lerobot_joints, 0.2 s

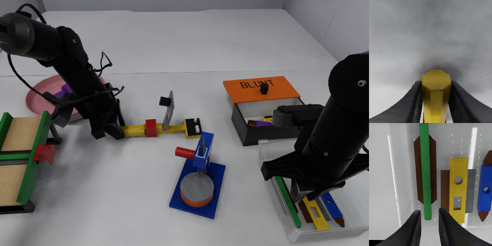R joints 23 90 -39 -3 43 21, 218 -223 65, 1 0 -100, 5 -100 0, 17. L joints -13 133 -93 -23 50 -96, 428 117 19, 3 -31 -95, 100 6 1, 25. Camera -2 -16 427, 74 -4 -67, -5 -100 0
{"right_j1.pos": 23.1, "right_j2.pos": 89.9, "right_j3.pos": -39.1, "right_j4.pos": -3.0, "right_j5.pos": 42.9, "right_j6.pos": 21.5, "right_grip.pos": 17, "left_j1.pos": -13.5, "left_j2.pos": 132.8, "left_j3.pos": -93.1, "left_j4.pos": -22.5, "left_j5.pos": 50.0, "left_j6.pos": -95.5, "left_grip.pos": 25}

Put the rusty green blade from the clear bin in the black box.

{"right_j1.pos": 23.5, "right_j2.pos": 89.8, "right_j3.pos": -38.8, "right_j4.pos": -2.4, "right_j5.pos": 43.5, "right_j6.pos": 21.0, "right_grip.pos": 17, "left_j1.pos": -13.5, "left_j2.pos": 132.8, "left_j3.pos": -93.1, "left_j4.pos": -22.5, "left_j5.pos": 50.0, "left_j6.pos": -95.5, "left_grip.pos": 0}
